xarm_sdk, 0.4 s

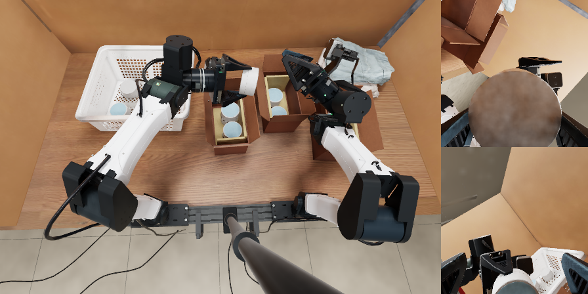R 341 -138 394, 53 77 35, 76 -25 -60, 90. L 317 -40 337, 9 -98 -19, 49 -12 86, 72. Camera -27 33 790, 34 -1 -94, -3 -100 0
right.set_servo_cartesian([341.4, -137.9, 394.3, -59.7, -45.7, -57.4])
right.set_gripper_position(843)
left.set_servo_cartesian([317.0, -39.8, 336.6, 102.5, 28.1, 11.0])
left.set_gripper_position(672)

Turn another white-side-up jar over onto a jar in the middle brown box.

right.set_servo_cartesian([327.2, -126.4, 384.7, -58.2, -50.6, -54.8])
right.set_gripper_position(850)
left.set_servo_cartesian([308.9, -39.8, 338.2, 101.7, 28.7, 8.6])
left.set_gripper_position(294)
